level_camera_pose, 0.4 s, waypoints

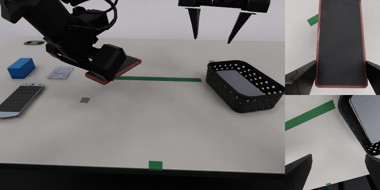R 177 138 439, -6 99 -14, 91 -1 -42, 79. L -97 199 361, 31 85 43, 80 0 -59, 68. Camera 302, 0 59 81, 100 -1 0
R544534360494599486591499458079 L476550340531585543580500441068

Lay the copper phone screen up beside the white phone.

R562539362501599485600499502080 L454556336515585550596500471057
